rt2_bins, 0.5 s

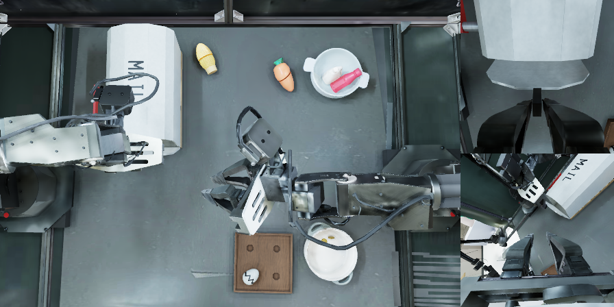R 0 26 279, 8 84 -53, 67 -44 -60, 26. L 51 189 177, 0 1 -100, 1 -100 -1, 10. Camera -8 0 851, 11 -1 -99, 0 -100 1

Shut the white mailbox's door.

0 128 128 128 128 128 128 145 140 128 130 129 134 128 255
